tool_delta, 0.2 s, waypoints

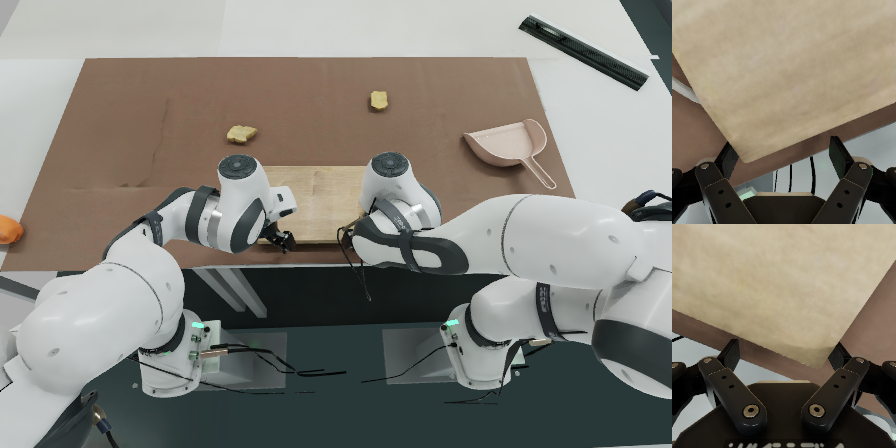R 103 896 375, -3 100 -4, 90 5 43, 88. L -154 895 365, 4 100 -5, 92 -5 -40, 87. Camera 920, 2 90 43, 100 -2 0

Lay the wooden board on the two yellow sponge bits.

R490518499500501499499 L501486497499500499501
